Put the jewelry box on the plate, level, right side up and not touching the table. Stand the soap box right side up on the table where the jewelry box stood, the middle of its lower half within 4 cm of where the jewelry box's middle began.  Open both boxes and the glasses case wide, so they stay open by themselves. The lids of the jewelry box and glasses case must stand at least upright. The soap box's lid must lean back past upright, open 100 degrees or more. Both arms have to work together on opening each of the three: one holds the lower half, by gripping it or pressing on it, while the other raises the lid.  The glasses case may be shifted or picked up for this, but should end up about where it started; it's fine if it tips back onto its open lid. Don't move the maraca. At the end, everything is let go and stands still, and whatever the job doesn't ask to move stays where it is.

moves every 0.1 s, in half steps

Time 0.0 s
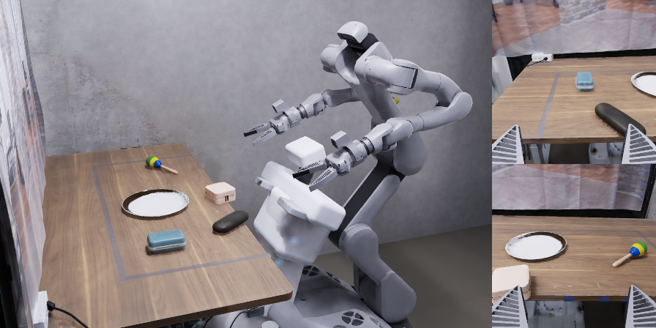C520 R507665772413542473471501596119e661609803 L549664647414537465464504593119e700608700

R498508490500498500500 L493502505500504500460
R496518482500496500500 L485506510500510500460
R490532463499492502500 L473512522500518500460
R487542448497490501500 L462516529502524501460
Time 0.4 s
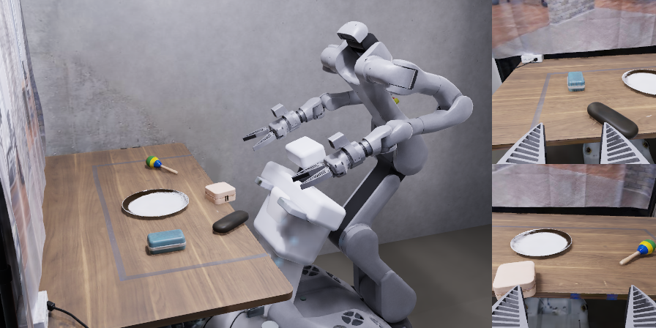C520 R506671767414542470467502594119e659613804 L545665650411537473472504596054e700611696

R488528459498492504500 L468512521502520501460
R488528459498490504500 L468512521500520500460
R486538450498488504500 L463514528500524500473
R484538449498490504500 L461514527502524501494
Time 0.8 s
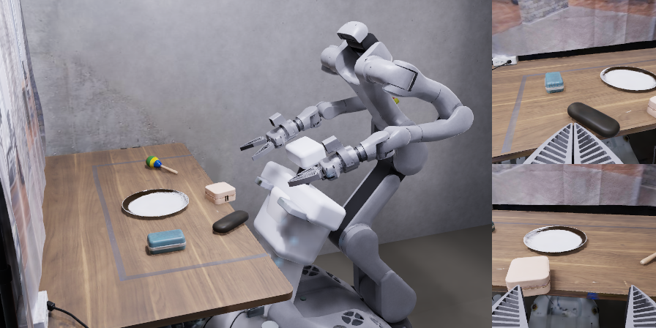C520 R504678759416540463461503592119e654621805 L539668655408537487488503599000e697618686

R483538448498490504500 L459514526502524501500
R483540443498488504500 L457514529500526500500
R485536447498488504500 L459512526500526500500
R484538449496488503500 L459512526500526500500
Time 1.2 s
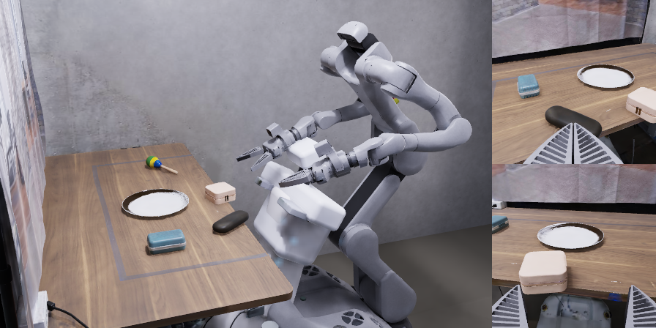C520 R501687749419539456454503589119e648629805 L532671660407538504506503600000e691626675

R485542444497488501500 L458514527500526500500
R484538446499490502500 L462512525500524500500
R483536448498490504500 L456514527500528500500
R484540446498488504500 L451518533500532500500
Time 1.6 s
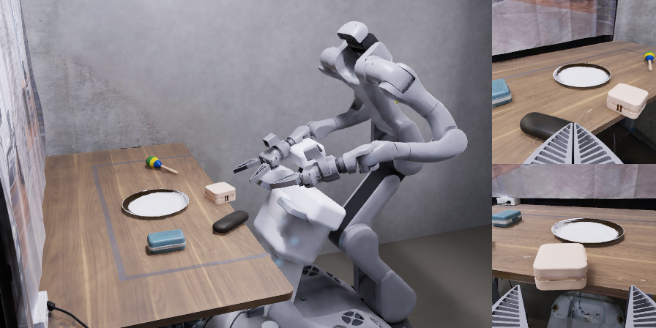C520 R499697738422538450448504585119e642636804 L524675666410538522525502597000e681632662

R487526461498492504500 L462510520499522502500
R488514471498494504500 L457508520499524502500
R492514473499494502500 L449516536502534501500
R493508483 L439516533499538502500
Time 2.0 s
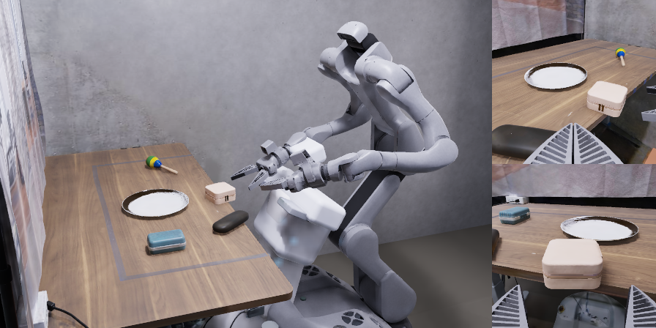C520 R497701733424537447444505583119e637640803 L516680673417538541545501590000e668636649

R497500494 L438512530499538502500
L438508526499534502500
L445504518498528504500
L455500512498522504500
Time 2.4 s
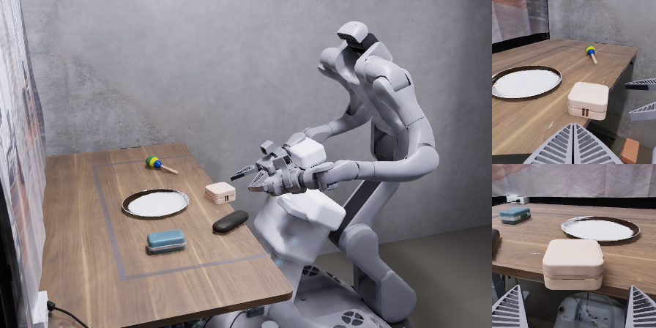C520 R497701733424537446444505583119e637641803 L507683679428538558563500578000e650638638

L464500508498518504500
L469502506499514502500
L475502505499512502500
L479502505499510502500
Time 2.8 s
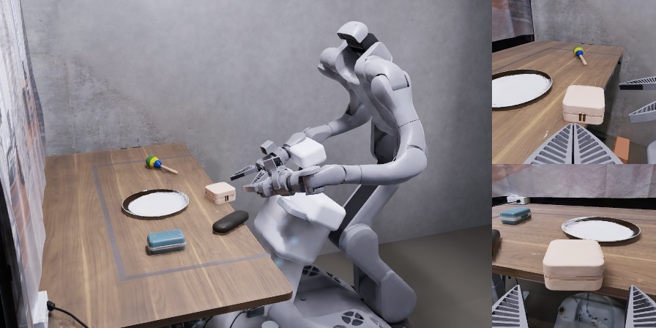C520 R497701733424537446444504582119e637641803 L502684681435537566571500570000e638638634

L483502502499508502500
L487500502499506502500e475484480
L489500503499506502500e477482479
L488500498497504501500
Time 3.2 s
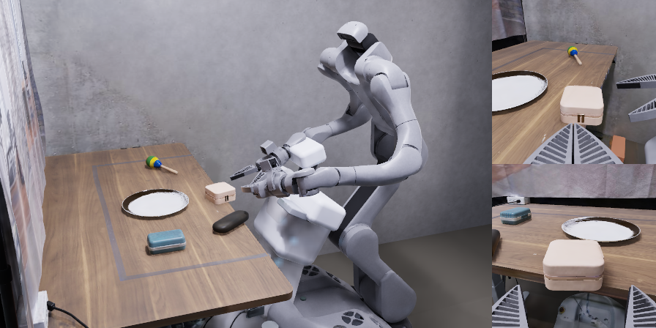C520 R497701732424537446444504582119e637641803 L500685683438537569575501566000e632636631

L487500500500504500500
L491500504500506500500
L492500502
L496498500e490488488
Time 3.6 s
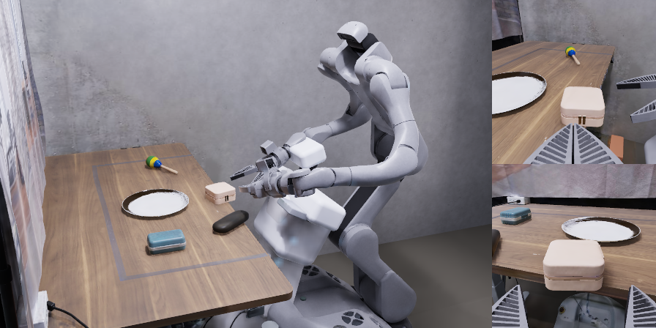C520 R497701732424537446444504582119e637641803 L498685683440537571577501564000e629636630

Le496490491
L498498495
L497498496
L496498498
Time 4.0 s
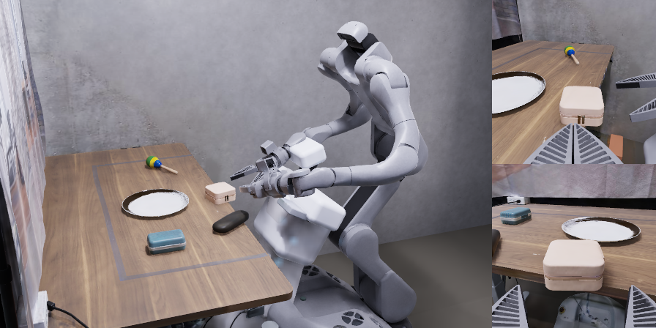C520 R497701732424537446444504582119e637641803 L498685683440537571577501564000e629635629

hold
hold
hold
R490508493
R483514484
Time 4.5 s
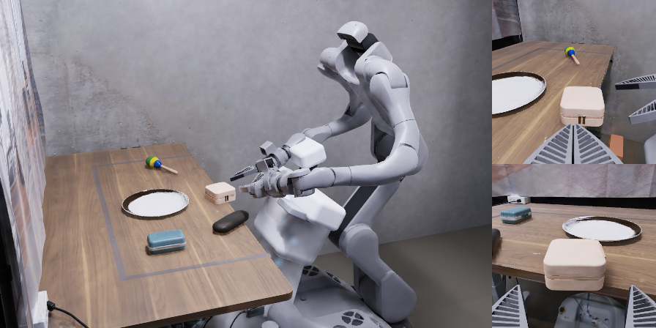C520 R496702731424537446443504582119e635642802 L498685683440537571577501564000e629635629

R471520478499502502500
R467522478
R467516480500504500500
R478506490
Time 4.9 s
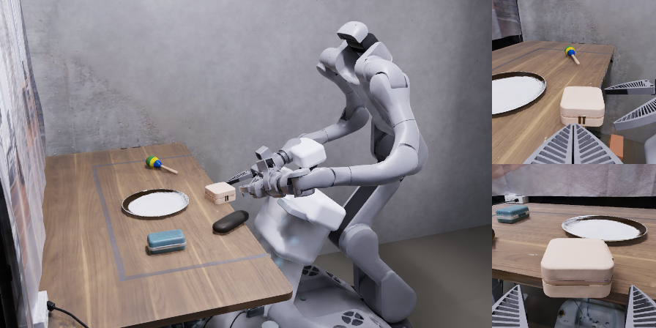C520 R491705727423536447444504583119e631646799 L498685683440537571577501564000e629635629

R483510493
R483512493
R484510491
R488510493
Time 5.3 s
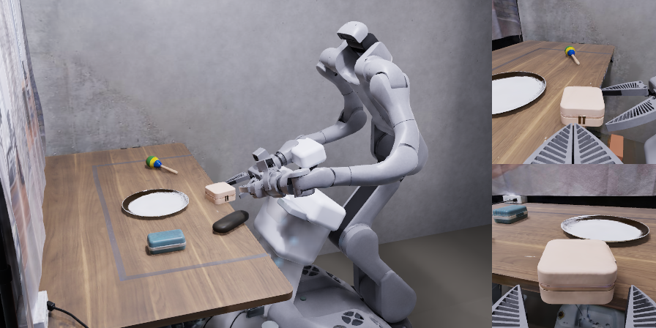C520 R488706725423536447444504583119e628648797 L498685683440537571577501564000e629635629

R488510496
R490508497
R494506499
R494506499
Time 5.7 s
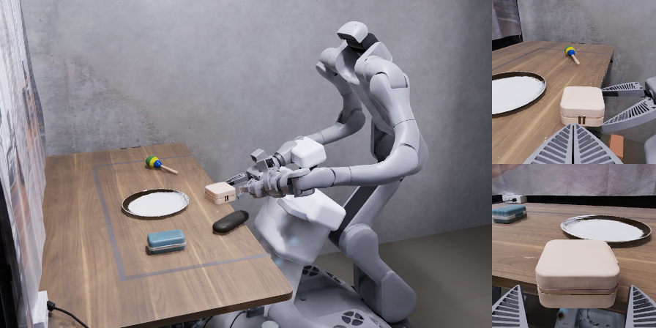C520 R487707724423536447444504583119e626649796 L498685683440537571577501564000e629635629

R492506498
R492506498
R496506500
R497506501
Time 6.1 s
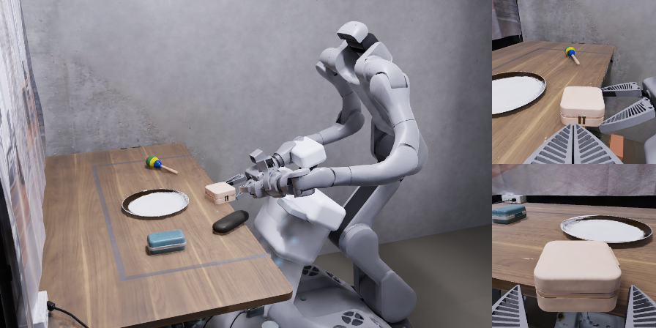C520 R485707723423536447444504583119e625649795 L498685683440537571577501564000e629635629

R499506502
R500506504
R500506504
R500506504
R501504503
hold
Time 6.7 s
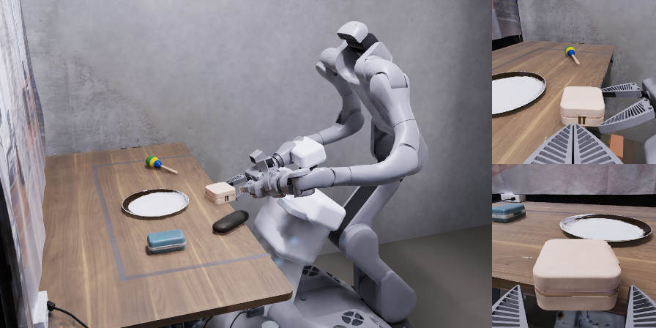C520 R485708723423536447445504583119e625649795 L498685683440537571577501564000e629635629

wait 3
R499502502500500500492
R501502503500500500492
R499500502500500500484
R499500502499500502484
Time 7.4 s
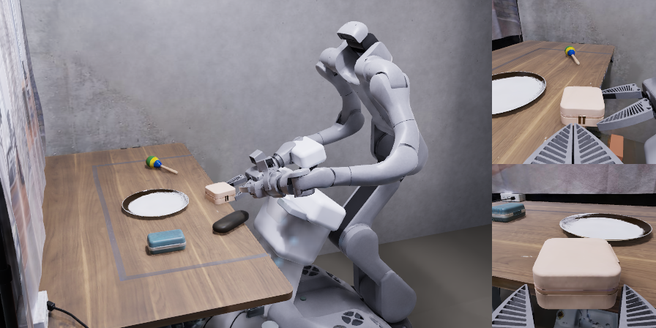C520 R485708723423536447445504583099e625649795 L498685683440537571577501564000e629635629

R499500502499500502484
R499498502500500500484
R496490507500500500484 L495506509
R495484513500498500492 L491514518
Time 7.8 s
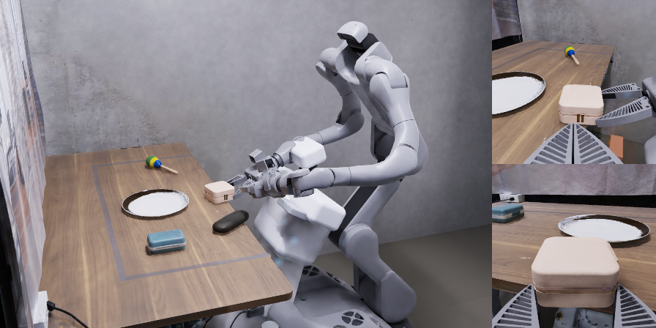C520 R485707724423536447445504583091e625649795 L498686684440537571577501564000e628635629

R494486524500494500492 L481526535e477508506
R490488531500492500492 L473536547e469514511
R496494520 L479522530
R498502512500496500490 L477520531
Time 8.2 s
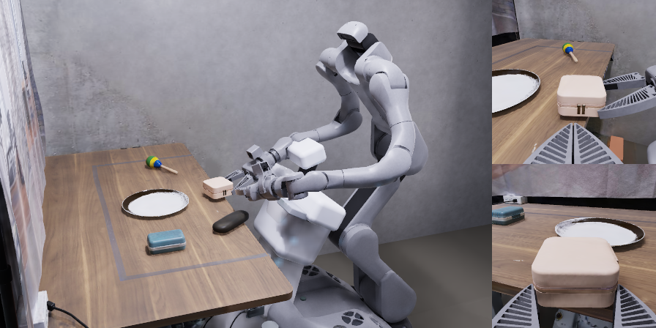C520 R483705729425536445442504581091e624650799 L494691691440537571577501564000e624637631

R498510512500496500490 L472532544
R496508512 L475530543
R495504504 L474522536
R497504501 L475522534
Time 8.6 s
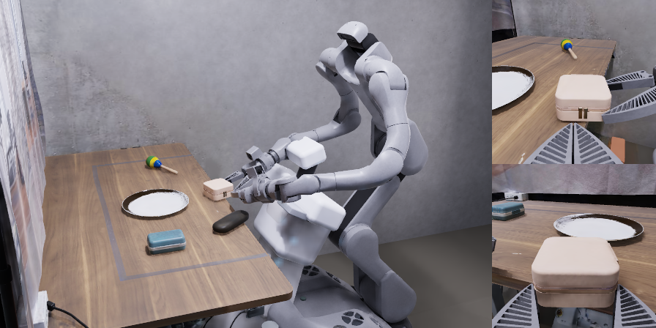C520 R483707731426537444441504580091e623650801 L489698700440537571577501564000e618641635

R498504499 L479520532
R497500496 L485512519
R497496496 L485510515
R497496496 L486510513
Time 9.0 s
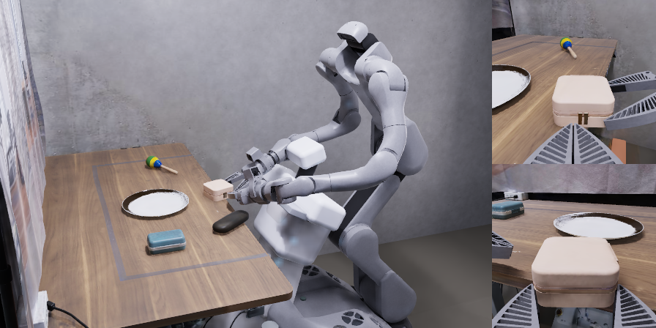C520 R483708731426537444441504580091e622650801 L486701705440537571577501564000e615642638

R497498496 L488508514
R497498496 L490506510
L493506510
L494506506
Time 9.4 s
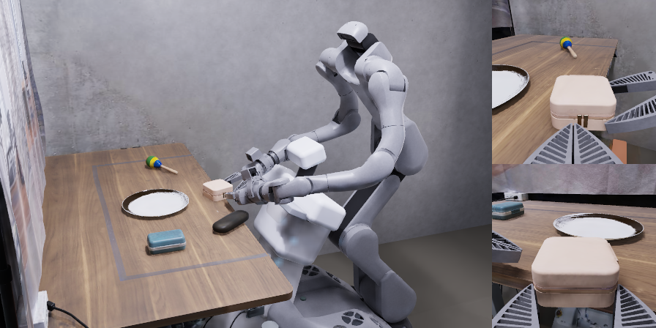C520 R482708731426536444441504580091e622650801 L484702707440537571577501564000e613643639

L494506506
L494506506
L494506508
L495504504
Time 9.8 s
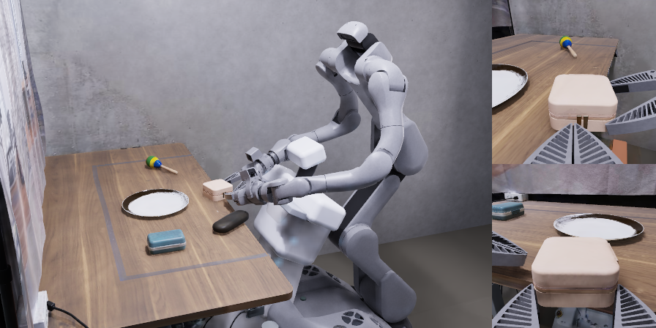C520 R482708731426536443441504580091e622650801 L483703708440537571577501564000e611643640

hold
hold
hold
hold
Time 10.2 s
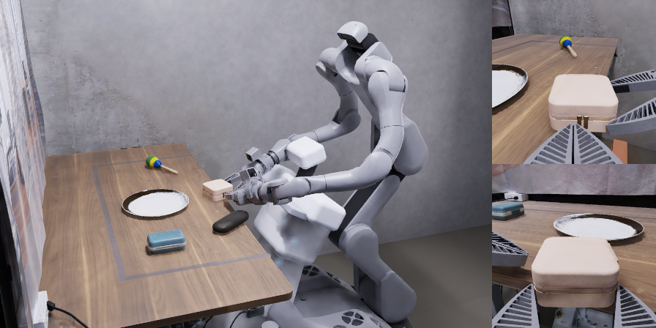C520 R482708731426536443441504580091e622650801 L483704708440537571577501564000e611643640

hold
L495500502500502500500
L492498502500504500500
L491494504500506500500
L491494504
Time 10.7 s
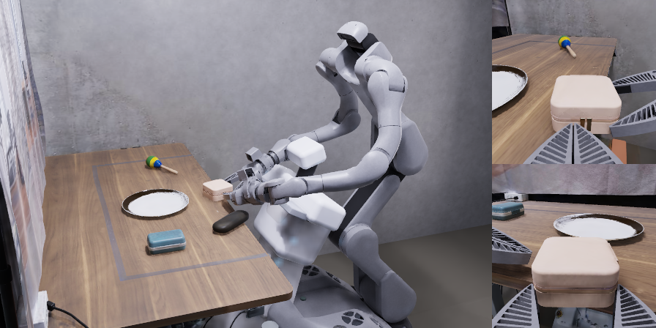C520 R482708731426536443441504580091e622650801 L481704709441537572578501563000e609643640

L494496503
L498498508
L499500511
L498500508
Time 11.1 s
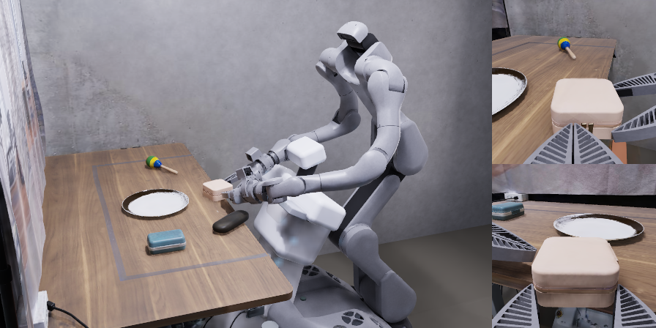C520 R482708731426536443441504580091e622650801 L480703710442537572578502562000e607643641

L496502507
L495502509
L496502507
L497502505
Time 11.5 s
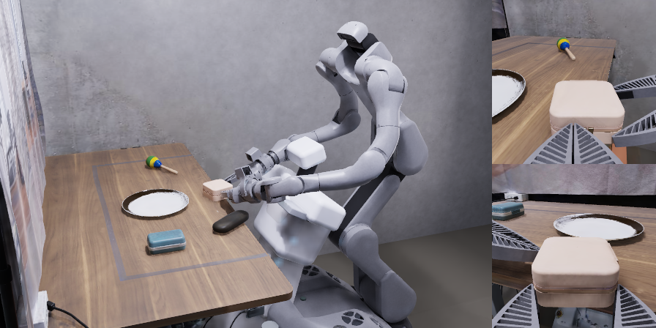C520 R482708731426536443441504580091e622650801 L479703711442537573578502562000e606643641

L496504507
L497502505
L500500500
L500500500
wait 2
L499492502
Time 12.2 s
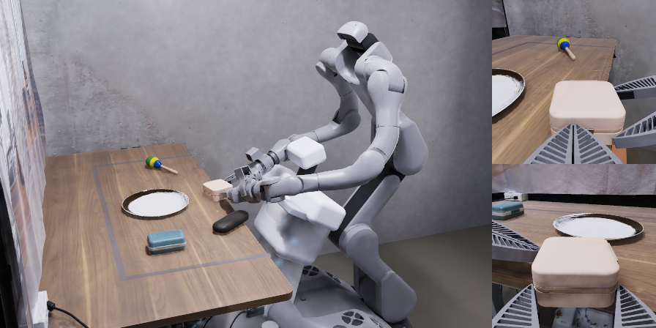C520 R482708731426536444441504580091e622650801 L479703712442537572578501562000e605643641

L499484502
L497470505
L495460509
L490452515
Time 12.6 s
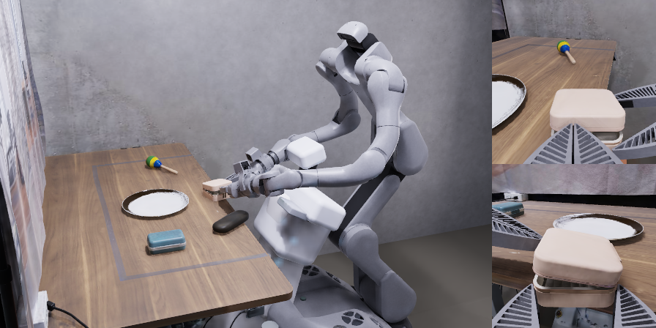C520 R482708731426536444441504580091e622650801 L478697713442538572578502562000e606642641

L487446520
L481440526
L479436532
L470440543
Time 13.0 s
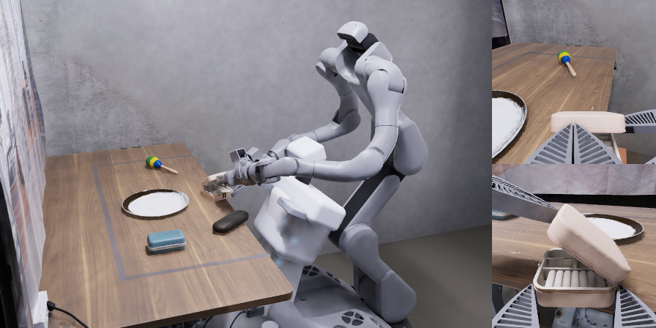C520 R482708731426536444441504580091e622650801 L474687718442538572578501562000e603642641

L466446550
L464460554
L466472550
L475484534
